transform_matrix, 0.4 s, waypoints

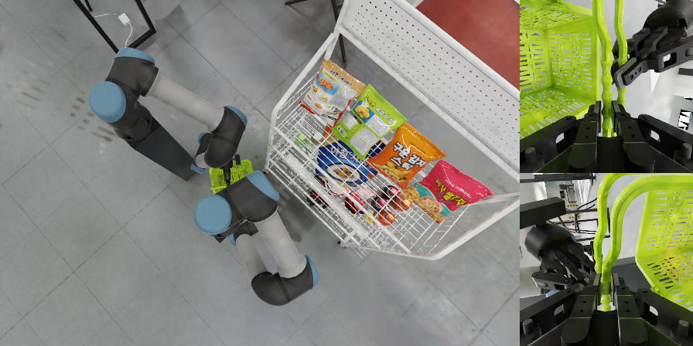R 125 -149 361, 8 97 -24, -13 -22 -97, 12. L 110 -95 364, -52 -65 -56, -29 -48 83, 12. Camera 80 -375 2031, 12 12 -99, 72 -69 0
right matrix: 0.987 -0.135 0.084 0.125 -0.113 -0.223 0.968 -0.149 -0.112 -0.965 -0.235 0.361; gripper: 0.012
left matrix: 0.804 -0.288 -0.520 0.110 -0.591 -0.482 -0.646 -0.095 -0.064 0.827 -0.558 0.364; gripper: 0.012

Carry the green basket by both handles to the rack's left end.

right matrix: 0.988 -0.133 0.078 0.126 -0.105 -0.217 0.970 -0.145 -0.112 -0.967 -0.228 0.333; gripper: 0.000
left matrix: 0.803 -0.287 -0.523 0.109 -0.592 -0.485 -0.643 -0.092 -0.069 0.826 -0.559 0.334; gripper: 0.000
